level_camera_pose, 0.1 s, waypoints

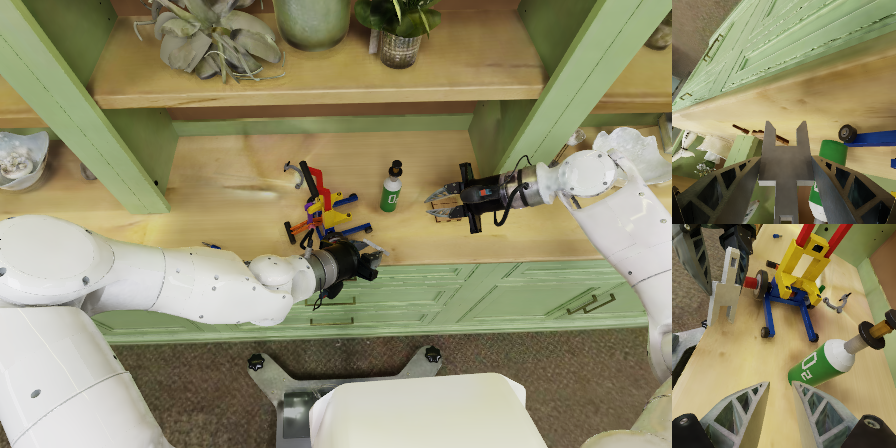R 217 691 445, -75 63 20, -14 -44 89, 20. L 81 738 362, 67 54 51, -72 29 64, 37. Camera 809, 0 87 50, 100 0 0
R554673361425563520486456589020 L520684341567554551428529564037

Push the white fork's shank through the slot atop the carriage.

R554673361424562519486456589020 L529683346570542558429544555000
